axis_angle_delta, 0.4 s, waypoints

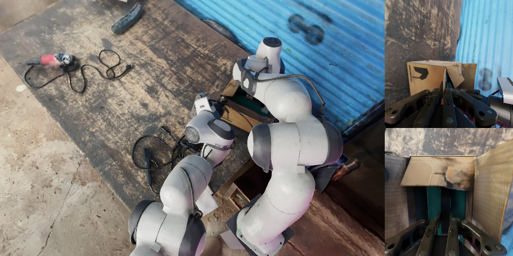R 448 -632 221, 0 -1 -100, 38 -92 1, 23. L 492 -492 244, 32 -80 -50, 19 -46 87, 4. Camera 86 7 1222, 35 -27 -90, -60 -80 0

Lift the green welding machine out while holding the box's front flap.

right position: -0.2 0.7 7.1; rotation: 0.97 -0.15 -0.18 0.6; gripper: 0.0
left position: 0.0 0.0 0.0; rotation: 0.26 0.49 0.83 0.4; gripper: 0.0
